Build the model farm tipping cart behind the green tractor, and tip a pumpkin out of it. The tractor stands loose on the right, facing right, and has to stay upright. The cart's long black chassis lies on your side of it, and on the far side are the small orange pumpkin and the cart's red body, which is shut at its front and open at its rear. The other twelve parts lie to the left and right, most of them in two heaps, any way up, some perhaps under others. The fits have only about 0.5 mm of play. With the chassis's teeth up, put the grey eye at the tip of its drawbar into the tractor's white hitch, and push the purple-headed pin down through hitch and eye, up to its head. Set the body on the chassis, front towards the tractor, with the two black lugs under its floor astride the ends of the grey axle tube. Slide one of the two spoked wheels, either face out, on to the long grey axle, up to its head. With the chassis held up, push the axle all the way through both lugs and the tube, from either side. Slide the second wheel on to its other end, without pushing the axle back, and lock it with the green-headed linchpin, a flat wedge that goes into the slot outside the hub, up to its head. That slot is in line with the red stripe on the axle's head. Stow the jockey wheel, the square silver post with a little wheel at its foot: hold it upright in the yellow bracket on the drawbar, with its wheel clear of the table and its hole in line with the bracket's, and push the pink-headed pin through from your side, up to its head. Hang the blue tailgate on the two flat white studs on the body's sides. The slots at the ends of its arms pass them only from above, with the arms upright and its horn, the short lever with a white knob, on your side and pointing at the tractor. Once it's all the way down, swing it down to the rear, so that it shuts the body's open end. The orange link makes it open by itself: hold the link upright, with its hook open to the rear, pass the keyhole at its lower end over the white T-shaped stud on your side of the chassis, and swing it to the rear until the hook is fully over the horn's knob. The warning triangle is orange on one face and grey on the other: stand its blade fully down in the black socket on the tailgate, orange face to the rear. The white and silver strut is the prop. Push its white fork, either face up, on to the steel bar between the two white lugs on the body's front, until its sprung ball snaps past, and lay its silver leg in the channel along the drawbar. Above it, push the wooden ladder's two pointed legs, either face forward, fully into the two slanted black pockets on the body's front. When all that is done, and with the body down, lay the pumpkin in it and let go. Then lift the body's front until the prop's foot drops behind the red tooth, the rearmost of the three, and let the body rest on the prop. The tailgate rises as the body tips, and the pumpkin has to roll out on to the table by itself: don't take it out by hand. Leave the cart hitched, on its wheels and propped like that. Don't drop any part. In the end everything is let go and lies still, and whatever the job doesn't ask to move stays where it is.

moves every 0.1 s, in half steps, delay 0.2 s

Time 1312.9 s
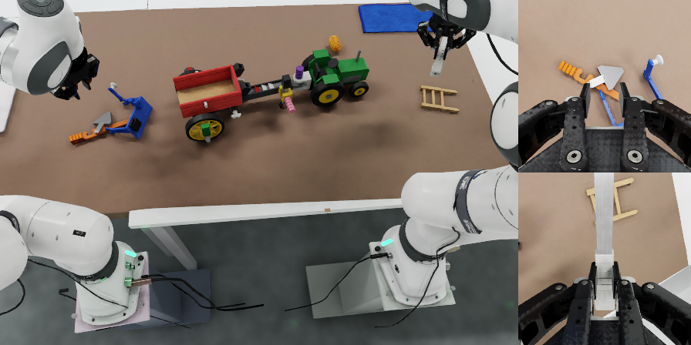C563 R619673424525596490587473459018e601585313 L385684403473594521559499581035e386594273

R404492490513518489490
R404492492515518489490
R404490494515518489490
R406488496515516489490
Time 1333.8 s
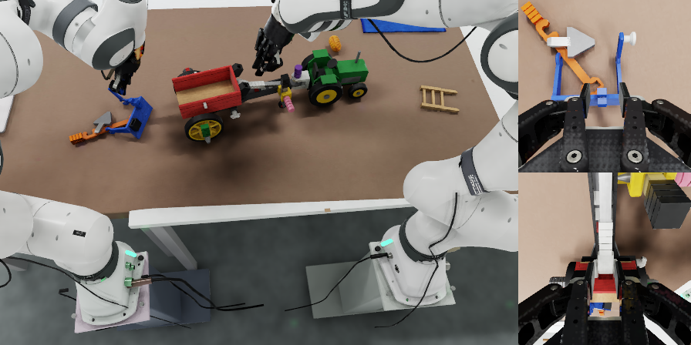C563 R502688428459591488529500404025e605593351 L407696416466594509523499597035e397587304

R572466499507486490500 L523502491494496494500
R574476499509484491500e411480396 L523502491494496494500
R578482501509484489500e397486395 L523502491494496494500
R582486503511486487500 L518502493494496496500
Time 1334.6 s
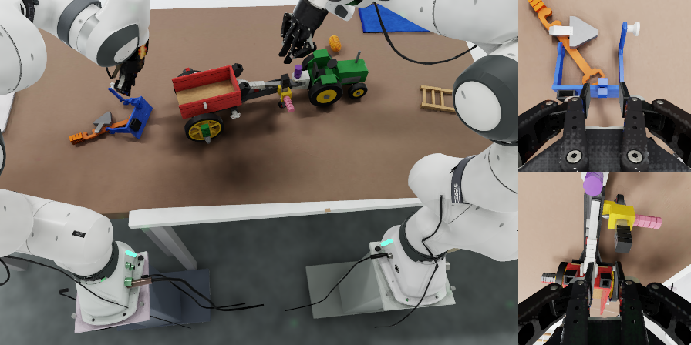C563 R520679428463592486542503410025e592588331 L410696415468595506520501598035e398587305

R604498497509480493500
R603500495507480492500e492500471
R603502493504480494500e498498476
R603504493505480492500
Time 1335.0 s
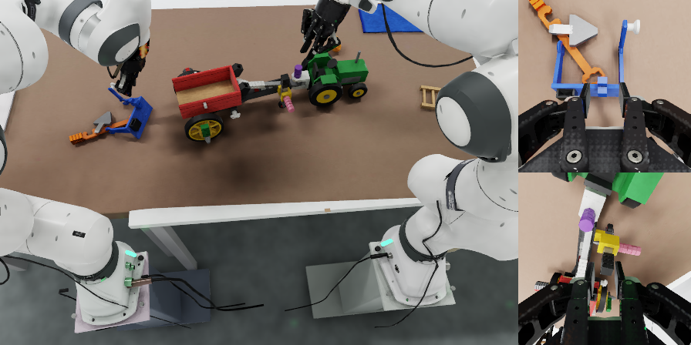C563 R537677430468594487552506415025e587588325 L410697415468595505520501598035e398587306

R607506491505478490500
R609508491505478488500
R611510489505478488500
R613510489505478488500
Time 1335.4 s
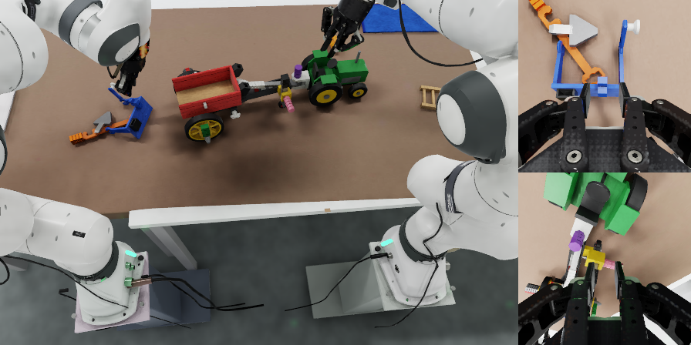C563 R549677431468594487558508419025e587588324 L410697415468595505520501598035e398587306

R615510487503476486500
R617510488503476486500
R617508488501476488500
R617508488501478488500
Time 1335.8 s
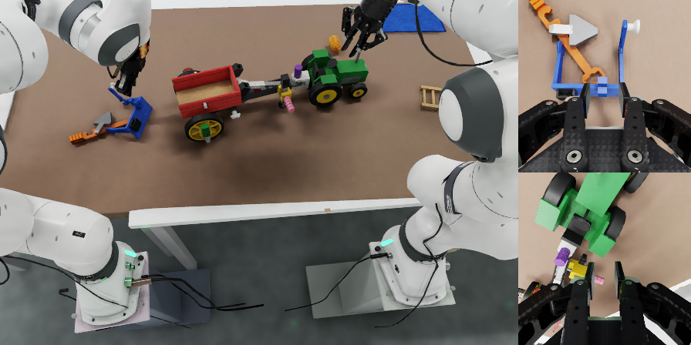C563 R563677431472595487566510426025e588587323 L410697415468595505520501598035e398587306

R619510488501478488500
R619510490501478488500
R617512488499478488500e522496507
R617512488499476488500
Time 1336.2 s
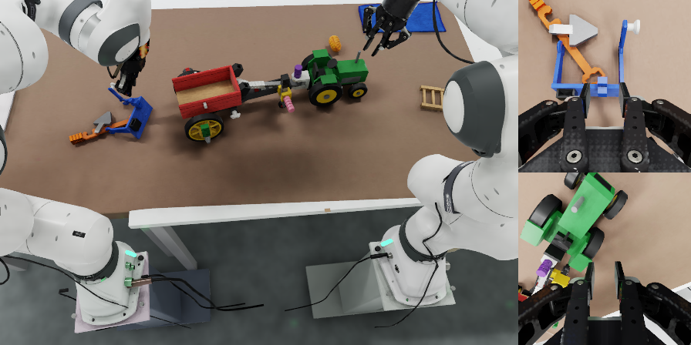C563 R580676432476596487574510434025e590587323 L410697415468595505520501598035e398587306

R615512489499476490500
R609514491497476492500
R609520491496476494500
R609526493494476494500
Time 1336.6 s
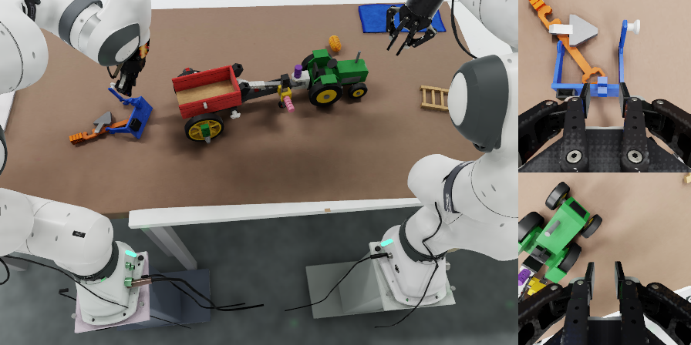C563 R596676432481598488581508442025e592587324 L410697415468595505520501598035e398587306

R608530497494476496500
R606542499494476496500
R604550503494476496500
R602556507494476496500
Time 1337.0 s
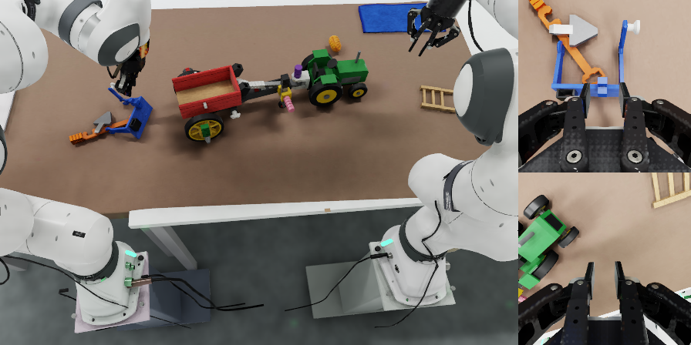C563 R611676431486598487587506450025e594586325 L410697415468595505520501598035e398587306

R594572508496476496500
R588584510496476496500
R580592507496476496500
R572600505496476496500
